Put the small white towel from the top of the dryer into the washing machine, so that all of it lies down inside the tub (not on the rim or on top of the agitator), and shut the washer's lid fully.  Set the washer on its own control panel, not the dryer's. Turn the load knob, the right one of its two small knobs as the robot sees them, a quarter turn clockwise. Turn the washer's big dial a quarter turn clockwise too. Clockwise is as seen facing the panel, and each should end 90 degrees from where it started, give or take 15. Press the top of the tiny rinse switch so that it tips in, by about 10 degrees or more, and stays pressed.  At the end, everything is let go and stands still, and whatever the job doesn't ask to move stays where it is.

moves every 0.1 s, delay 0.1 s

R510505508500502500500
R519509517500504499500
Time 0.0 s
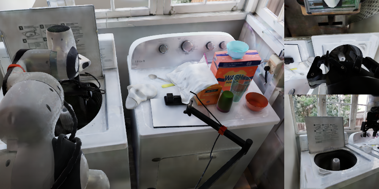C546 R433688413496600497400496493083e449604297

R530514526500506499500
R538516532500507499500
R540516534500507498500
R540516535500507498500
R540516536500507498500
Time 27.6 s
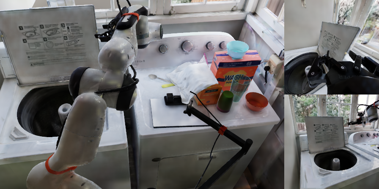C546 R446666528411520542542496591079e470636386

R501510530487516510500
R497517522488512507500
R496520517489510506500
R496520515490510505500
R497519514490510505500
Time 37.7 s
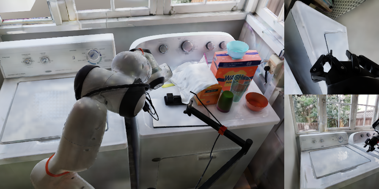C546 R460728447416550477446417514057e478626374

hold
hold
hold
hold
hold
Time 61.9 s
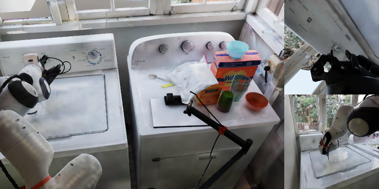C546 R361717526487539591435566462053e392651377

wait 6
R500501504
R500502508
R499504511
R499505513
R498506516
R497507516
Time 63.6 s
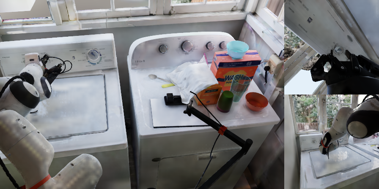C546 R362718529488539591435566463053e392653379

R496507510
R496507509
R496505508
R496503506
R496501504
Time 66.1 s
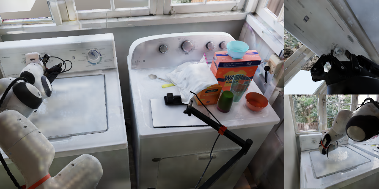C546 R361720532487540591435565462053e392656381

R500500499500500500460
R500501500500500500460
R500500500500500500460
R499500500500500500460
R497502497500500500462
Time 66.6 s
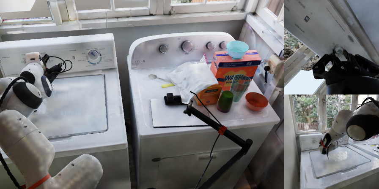C546 R361720532487540591435565462038e393656381

R497502497500500500462
R497502497500500500462
R497502497
R497502497
R497502497
R497502497
R497502497499504508490
R497502497497507516490
R497502497496513530490
R497502497494517539490
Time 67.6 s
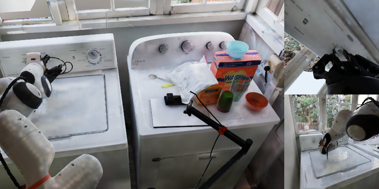C546 R361720532487540591427559464038e393656381

R498501498493521549490
R498501498492524555490
R498501498492525558490
R498501498492526560490
R499501498493525557490
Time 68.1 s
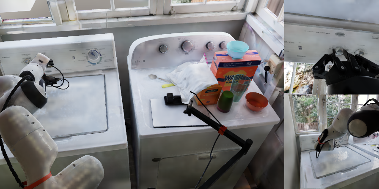C546 R361720531487541590401500486038e396655383

R499501498493524554490
R499501498494521546490e505503505
R500501498495518539490e502503503
R500501498497513526490
R500501498499508515490
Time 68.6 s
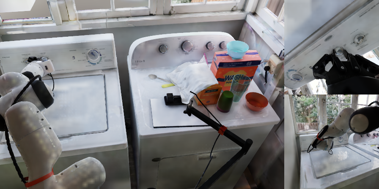C546 R360720531486541590418445512038e399655386

R501501498500505508490
R501501498500504505490
R501501498500503504490
R501501498500503503490
R501501498501502502490
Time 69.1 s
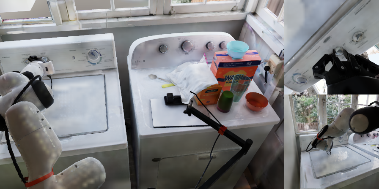C546 R360720531486541590423438516038e399655386

R501501499501502502490
R501501498501502502515
R501501498501502502515
R501500497501502502515
R504499497501503502509
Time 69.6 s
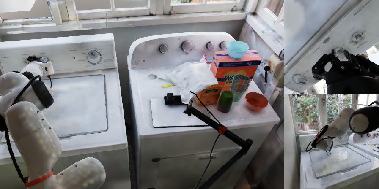C546 R359720531486540590423438516048e399655385

R513493488501502499500
R520486478501502497500
R527480473501498490500e508457483
R531475472501495483500e510451479
R536474474502493479500
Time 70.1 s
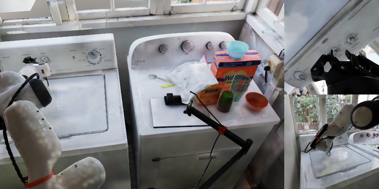C546 R357716524485538591421440512053e399649383

R540475476502493476500
R540476477502492474500
R540476478503492473500
R532482485502494480500
R525489491501497487500e503482487
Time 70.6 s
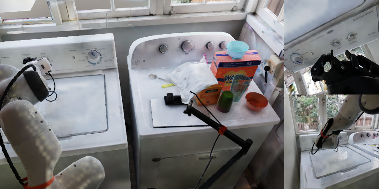C546 R365708516485539591407462501053e402636376

R520494498501499492500e500491492
R517498502501500494500
R514499505501501497500
R513498507
R511497508
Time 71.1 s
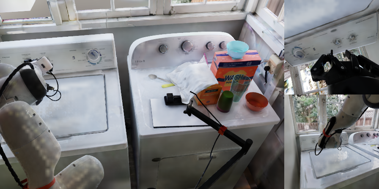C546 R369706513486540591404470499053e403631373

R507498506
R502500504
R498501502
R497502501
R497502501
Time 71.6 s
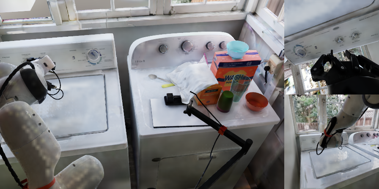C546 R371705514487539591404471499053e403631373

R499502501
R500502502
R500502502
R500501502
R500500502
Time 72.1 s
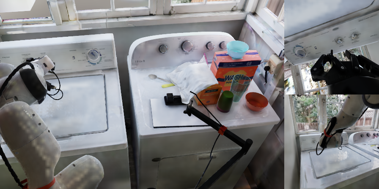C546 R370705514487540591404471499053e403631373

R500500502
R499499502
R499499502
R499499502
hold
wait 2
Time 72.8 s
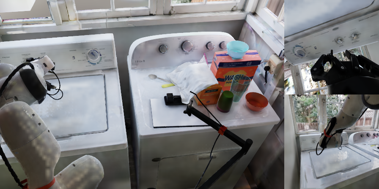C546 R370705514487539591404471499053e403632373

hold
hold
hold
hold
hold
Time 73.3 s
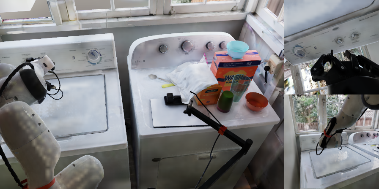C546 R370705514487539591404471499053e403632373

hold
hold
hold
hold
hold
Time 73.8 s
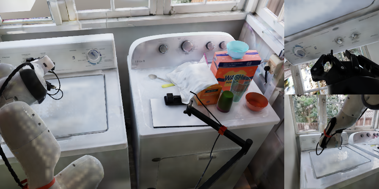C546 R370705514487539591404471499053e403632373

hold
hold
hold
hold
hold
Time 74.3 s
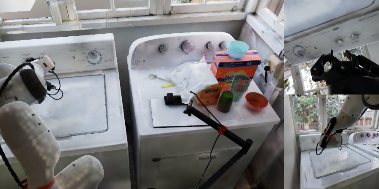C546 R370705514487539591404471499053e403632373

done
